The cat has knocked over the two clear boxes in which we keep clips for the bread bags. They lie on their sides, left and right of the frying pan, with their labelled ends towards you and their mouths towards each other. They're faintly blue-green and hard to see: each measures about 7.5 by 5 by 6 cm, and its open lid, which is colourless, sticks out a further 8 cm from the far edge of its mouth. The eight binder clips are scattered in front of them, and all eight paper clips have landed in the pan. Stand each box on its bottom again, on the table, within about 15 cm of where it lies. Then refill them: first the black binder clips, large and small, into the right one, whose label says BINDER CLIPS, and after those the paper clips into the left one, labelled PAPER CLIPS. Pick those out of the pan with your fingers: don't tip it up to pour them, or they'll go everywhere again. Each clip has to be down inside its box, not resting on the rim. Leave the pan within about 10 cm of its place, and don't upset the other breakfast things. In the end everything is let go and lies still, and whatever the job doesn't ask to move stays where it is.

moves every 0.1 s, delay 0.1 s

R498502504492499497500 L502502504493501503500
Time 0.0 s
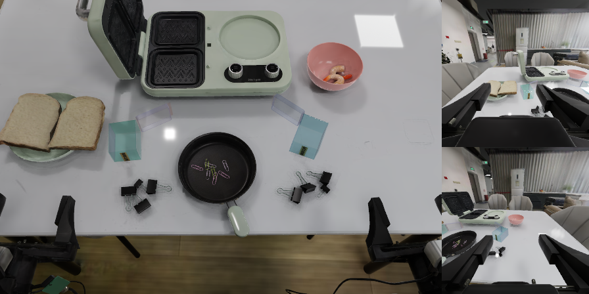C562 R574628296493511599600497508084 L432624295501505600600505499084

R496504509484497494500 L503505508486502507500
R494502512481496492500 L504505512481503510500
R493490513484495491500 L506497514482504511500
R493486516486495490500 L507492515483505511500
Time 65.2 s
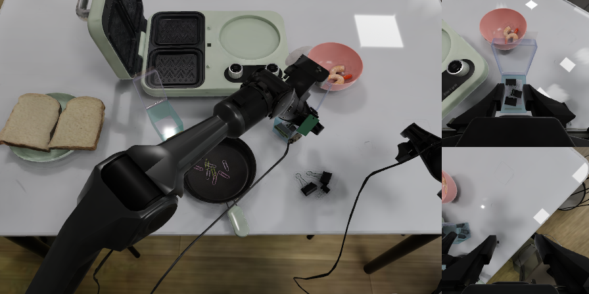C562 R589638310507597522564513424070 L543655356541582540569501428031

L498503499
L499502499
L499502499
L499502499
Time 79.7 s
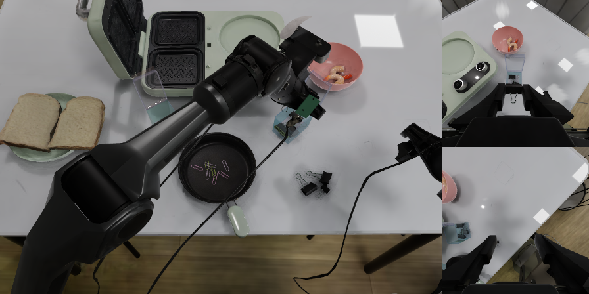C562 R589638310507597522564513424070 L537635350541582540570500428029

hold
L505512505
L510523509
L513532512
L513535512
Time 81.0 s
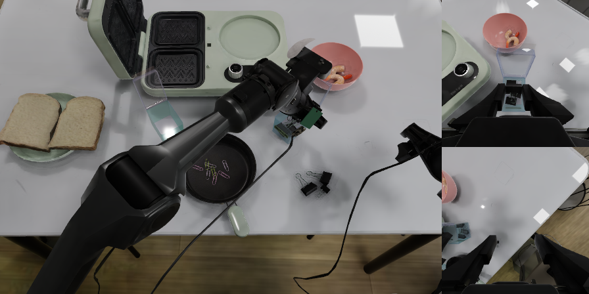C562 R589638310507597522564513424070 L544652356541582540570500429029

L500510500
L499513499
L498515498
L498512498
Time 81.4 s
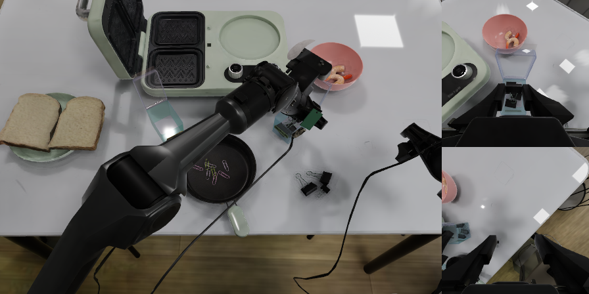C562 R589638310507597522564513424070 L544654357541582541570500429029

L498508498
L498505498499500500514
L499504498
L499503498499500501496
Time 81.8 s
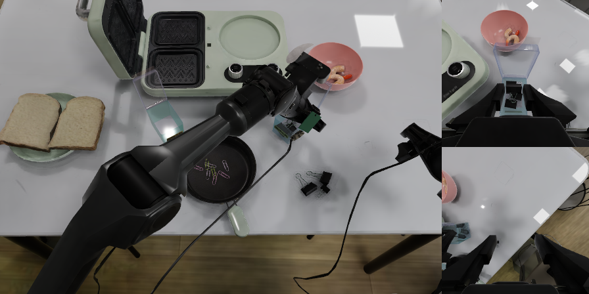C562 R589638310507597522564513424070 L544655357541582541570500429041

L498502498499500501490
L498502498
L498502498
L498502499
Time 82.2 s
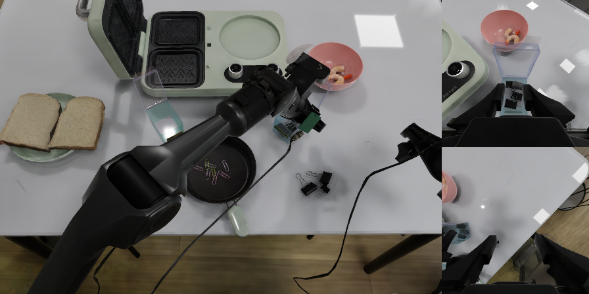C562 R589638310507597522564513424070 L544655357541582541570500429031

L499502499
L499502499
L499502499
L499502499
L499502499
L499502499
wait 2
L489492495495496501500
L479483491491492502500
L468486487488487502500
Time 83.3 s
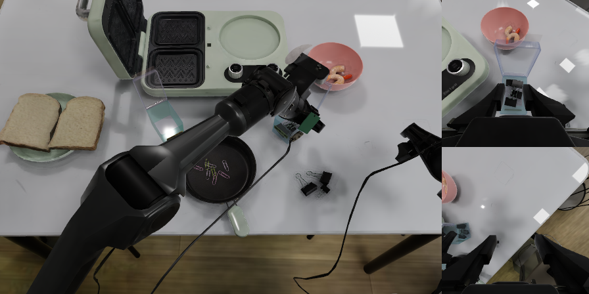C562 R589638310507597522564513424070 L541655354538585537572499431031

L463491487487484501500
L470495492491487500500
L468501492491486500514
L466504489490484500514
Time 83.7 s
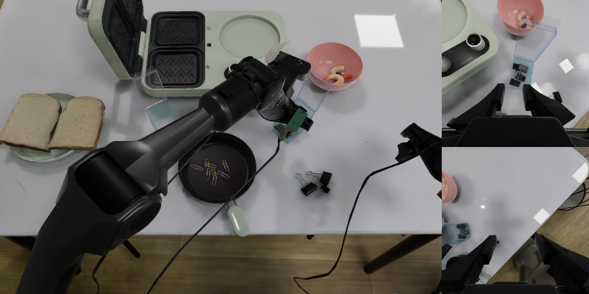C562 R589638310507597522564513424070 L530652349531590532582493443038

L474503492492487500506
L472503492492485500500
L467505490490483500500
L473506491492486500500
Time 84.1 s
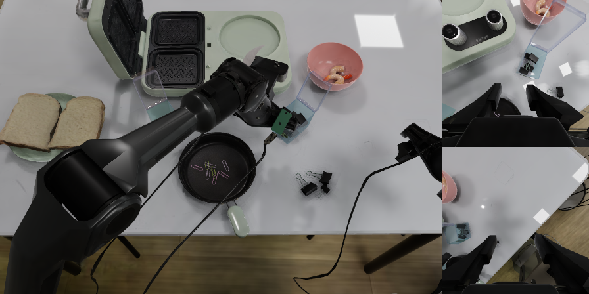C562 R589638310507597522564513424070 L521652345525593528590488458044

R492505502499507503488 L470507491491485501500
R484511505498514507488 L466508487490483501500
R486510505498513507494 L473508489492487501500
R484512507498516508500 L470510489491485501500
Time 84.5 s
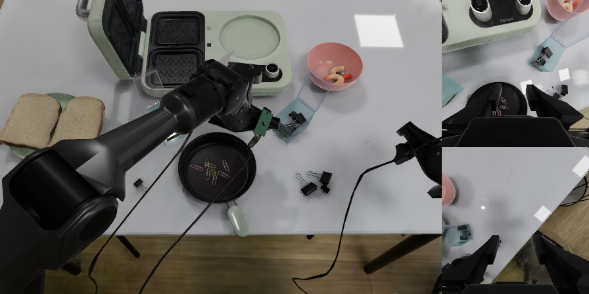C562 R585640311504598520556514418059 L511653342520595525596486474044

R481513508498518509500 L466511486490483502500
R484510506498515507500 L473511489491486502500
R483510506498516507500 L470512488491484502500
R480512507497519508500 L465513485490482502500
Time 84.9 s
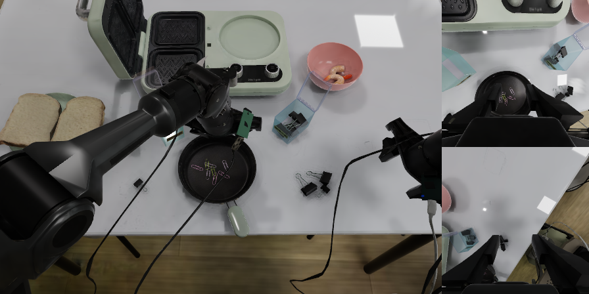C562 R580644313501599517541515410058 L502653338517596522598485490044

R485510506498515506500 L472513487491485502500
R483511506497517507500 L470514487490484502500
R480512506496519507500 L466515485489481503500
R476514507495523508500 L460517481488478503500
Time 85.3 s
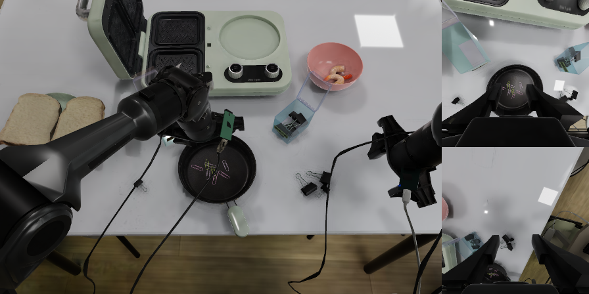C562 R575648315497599513522514403058 L493654334513597518599485509044

R475515507494524508500 L457518480488476504500
R475515507494525508500 L457518479488476504500
R475515506494525507500 L457518479487476504500
R475514506494525507500 L457518479487476504500
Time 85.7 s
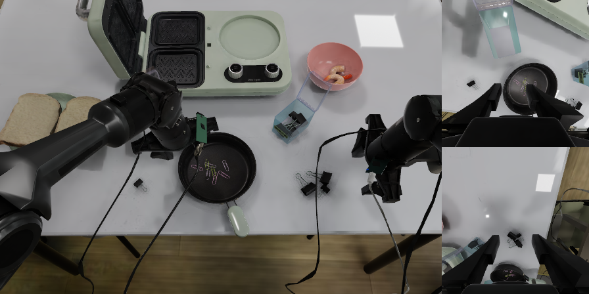C562 R567653318493599508496508400058 L480655329508599514593488535044

R476514505494525506500 L458519478487476504500
R483508502495518505500 L471517482489483504500
R485507501495516504500 L474517483489485504500
R485506501495515504500 L475517483489485504500
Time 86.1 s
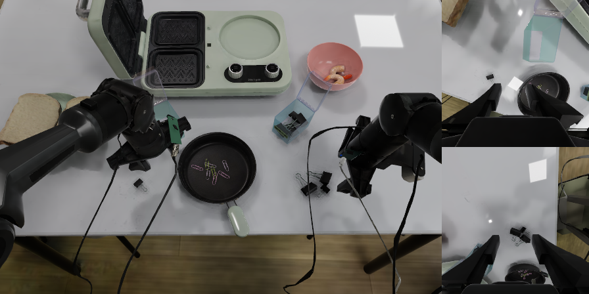C562 R561658320490599505474503404058 L470656326505599511583490554044

R485507501496516504500 L474518482489485504500
R489504499497512503500 L480517484490489503500
R493501498498507502500 L483516485490491503500
R496498497498503501500 L484516486490492503500
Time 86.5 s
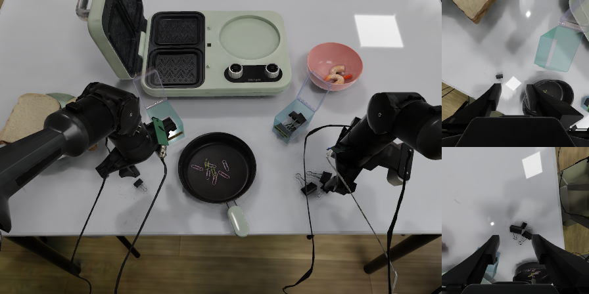C562 R557660322489599504462500408058 L465656324503600509576492565044

R497497496 L484516486490491503500
R498497495 L486516486490492503500
R498498495 L487516486490492503500
R498498496 L487516486490493503500
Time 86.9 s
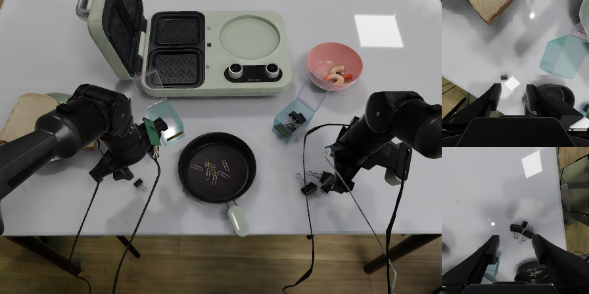C562 R557660322489599504461500408058 L462657323503600508571493570044

R499498496 L486516485490493503500
R500498496 L488516486490494503500
R500498497 L491516487490496503500
R500499498 L494515488490497503500
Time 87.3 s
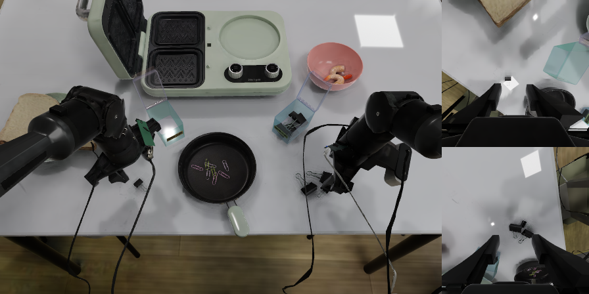C562 R557660321488599504460499408058 L459657322502600507567493574044

L495515488491498503500
L495515488491498503500
L495515488490498503500
L495514489491499503500
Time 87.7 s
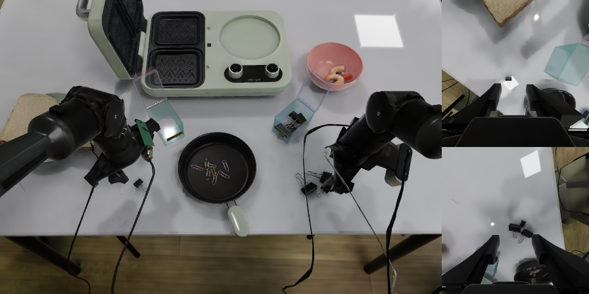C562 R557660321488599504460499408058 L459658321501600504566496575044

L497510492494499502500
L498505496
L499502498
L499501498
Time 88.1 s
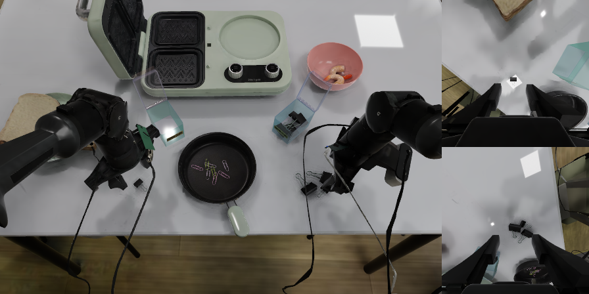C562 R557660321488599504460499408058 L458660319500600500566500576044

hold
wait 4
R499507500498501508486
R498513501496501515486
R499513502497501514494
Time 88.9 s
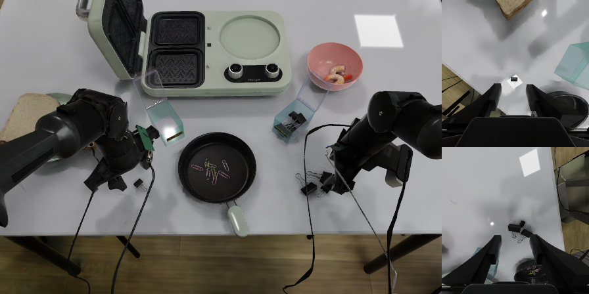C562 R557660321482598502459494409045 L458660319500600499565501576044

R499514503498500509500
R500514503499500505500
R500514503500500503500
R500513503500501503500
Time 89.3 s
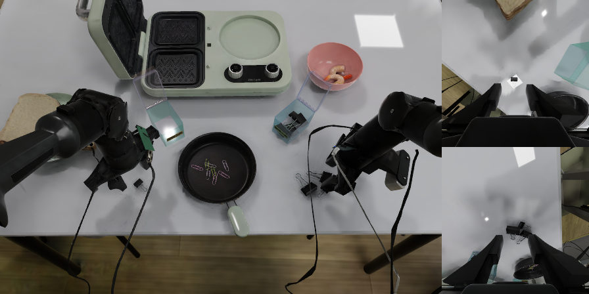C562 R556664321474597499460489409045 L458660319500600499565501576044

R501512502500501503500
R501512502499501503500
R501510502
R501507502
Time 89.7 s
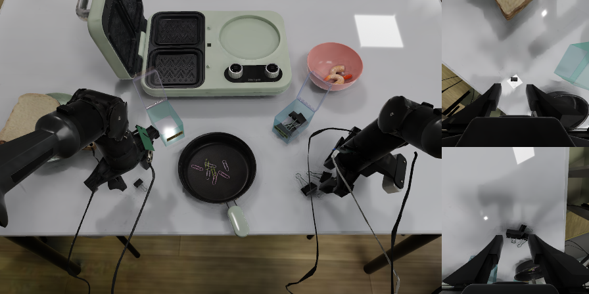C562 R556667321472596499460487409045 L458660319500600499565501576044

R501504501
R501503501
R501503501
R501503501
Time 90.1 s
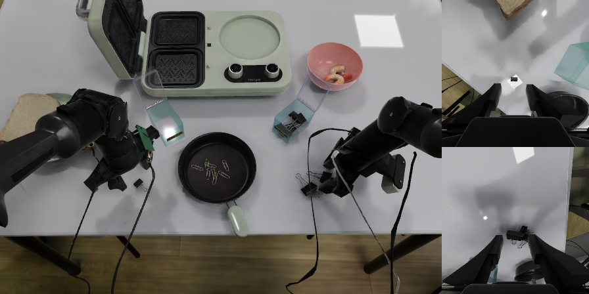C562 R556668322471596499460487409045 L458660319500600499565501576044

hold
R500502500
R500503500
R500503500
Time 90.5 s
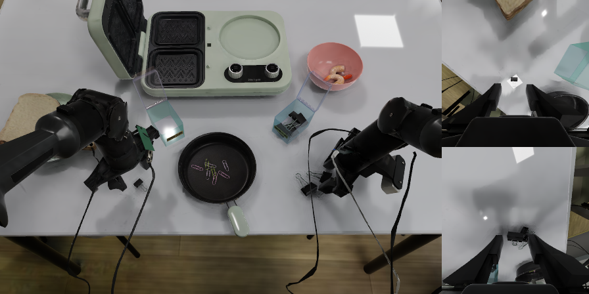C562 R556669322471596499460487409045 L458660319500600499565501576044

hold
R500501500500500500475
R500500500500500500475
R500500500500500500488
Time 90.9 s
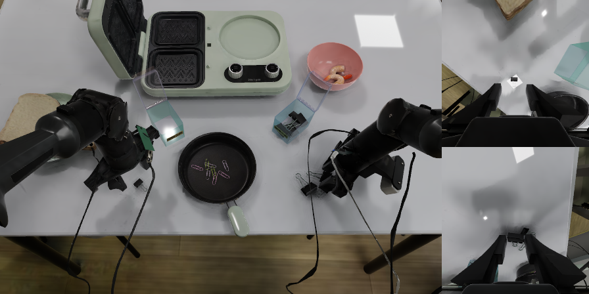C562 R556669322471596499460487409030 L458660319500600499565501576044

R500500500500500500491
R500500500500500500491
R500500500500500500491
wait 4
R499480503502497499490
R498461506504493498490
R495457512507487496490
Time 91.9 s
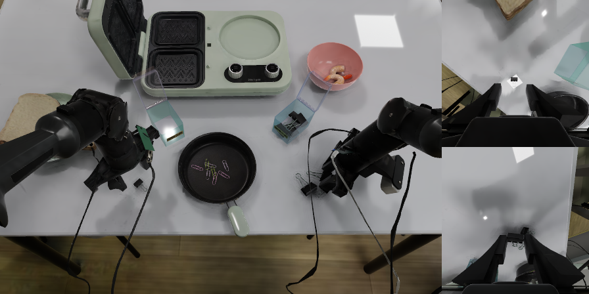C562 R556665323471596500462488408030 L458660319500600499565501576044

R493462515510482494490
R493471517511480493490
R492474518512479492490
R492474520513478492490
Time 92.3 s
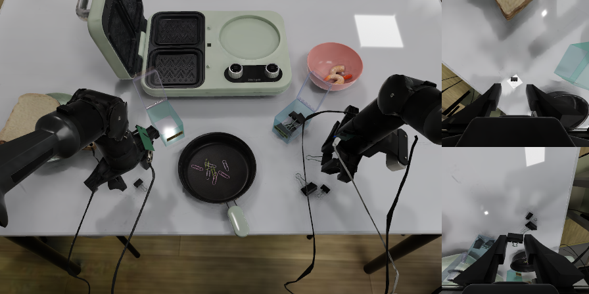C562 R554656328476597504480499402030 L458660319500600499565501576044

R493473522513478491490
R493472523513478491490
R493472524514479490490
R493474524514479490490
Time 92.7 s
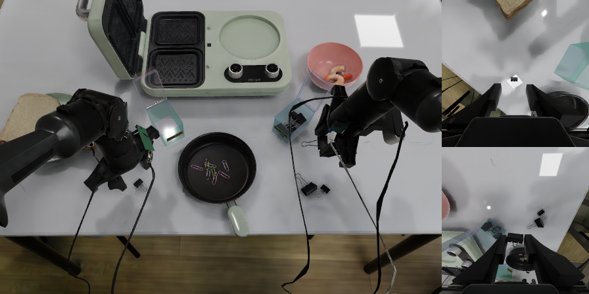C562 R551649334482598511504512401030 L458660319500600499565501576044

R492475525513479489490
R492477527513479489490
R492478529513479488490
R492482531512479488490
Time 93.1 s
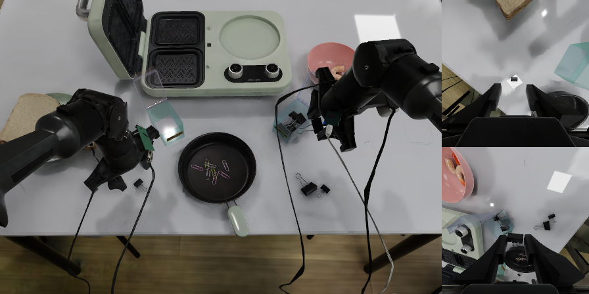C562 R548644341488598518527520406030 L458660319500600499565501576044

R493486529510481488490
R494488525509485489490
R495490522508488491490
R496490520508490493490
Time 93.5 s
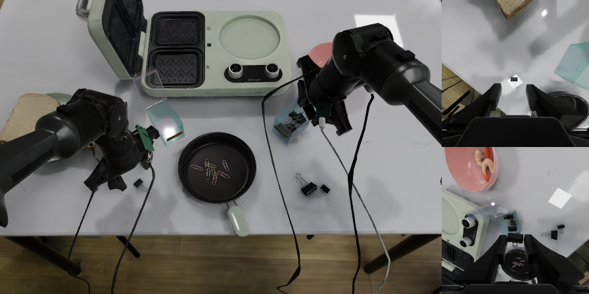C562 R545644347494598520545521413030 L458660319500600499565501576044

R497489518508491494490
R498488517508492494490
R498487517508493494490
R498487517507493495490
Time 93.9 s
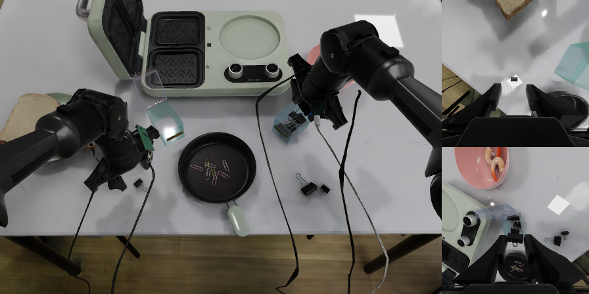C562 R544646350497598522552520417030 L458660319500600499565501576044

R498487516507493495490
R499486513507495496490
R500485511507496497490
R501484509507497498490
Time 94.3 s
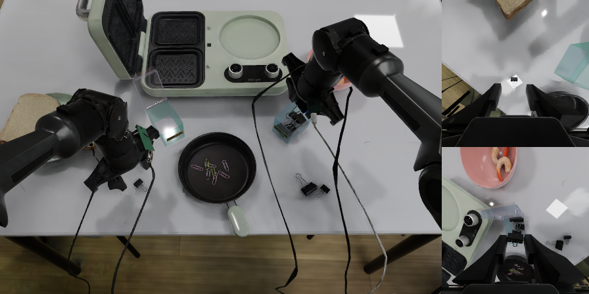C562 R543647352499598521556518419030 L458660319500600499565501576044

R501483509507498498490
R501483509507498498490
R501483509507498498490
R501486507506498499490
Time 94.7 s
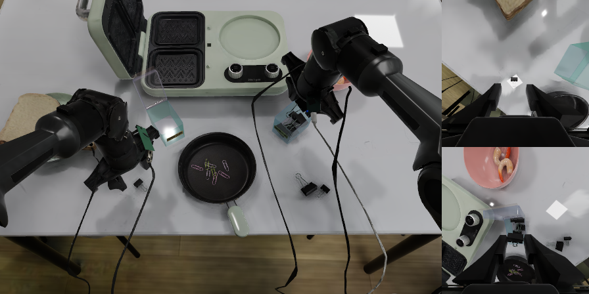C562 R543646353500597523558519420030 L458660319500600499565501576044

R500488505505499500490
R499491504504499500490
R499495504
R499498503
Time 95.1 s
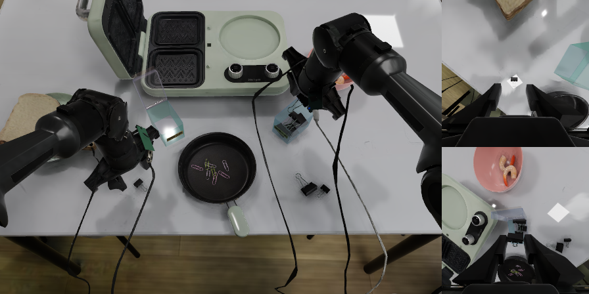C562 R543643354500596526558521422030 L458660319500600499565501576044

hold
hold
hold
hold
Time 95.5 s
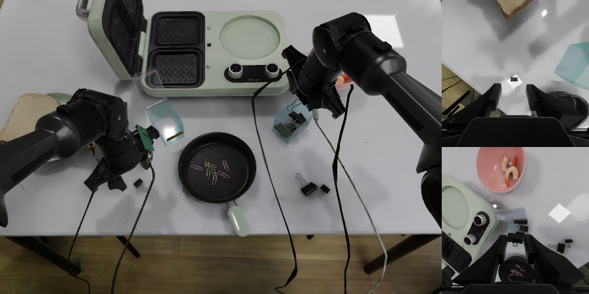C562 R543643354500596527559522422030 L458660319500600499565501576044

hold
R501510500
R502518500
R503523499
R504522499
R504520499
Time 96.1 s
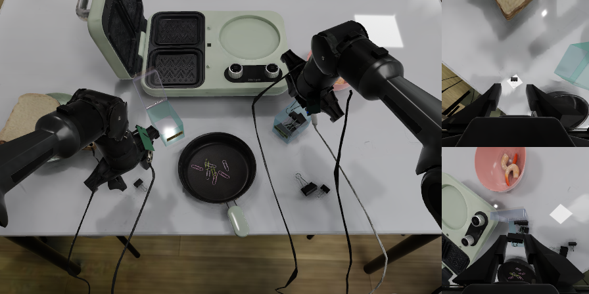C562 R543647355499596529559524423030 L458660319500600499565501576044

R504519499
R504519499
R504518499
R504517499
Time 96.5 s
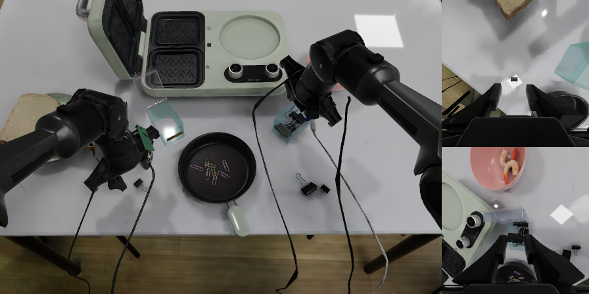C562 R543650355499596529560524423030 L458660319500600499565501576044

R504517499
R504516498
R504513498
R504511498
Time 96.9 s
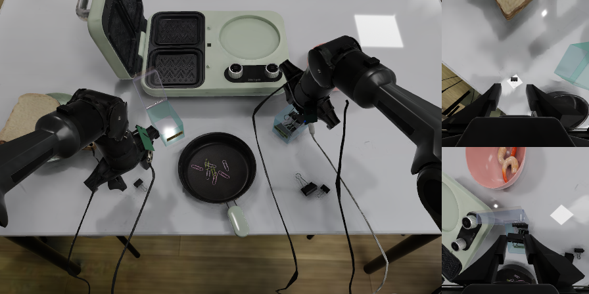C562 R543653355499596529560524424030 L458660319500600499565501576044

R504509498498502500514
R504509498
R504509498498502500496
R504508498498502500490
